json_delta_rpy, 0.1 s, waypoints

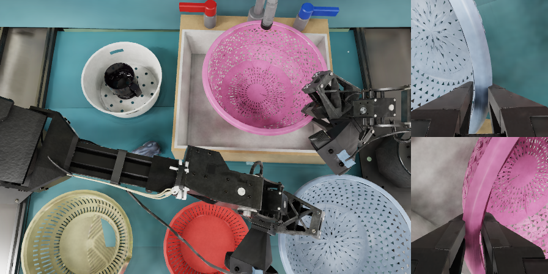R 79 -210 142, 30 37 -88, 57 67 47, 7. L -132 -158 107, -17 -47 -87, 27 82 -50, 9. Camera -129 3 677, 28 0 -96, 0 -100 0

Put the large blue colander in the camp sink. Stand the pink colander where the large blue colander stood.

{"right": {"position": {"x": -26.4, "y": -41.0, "z": 25.2}, "rotation": {"roll": -0.2, "pitch": 0.2, "yaw": -0.2}, "grip": 0.00}, "left": {"position": {"x": -11.5, "y": 29.9, "z": 16.4}, "rotation": {"roll": 1.0, "pitch": -0.5, "yaw": -1.0}, "grip": 0.00}}
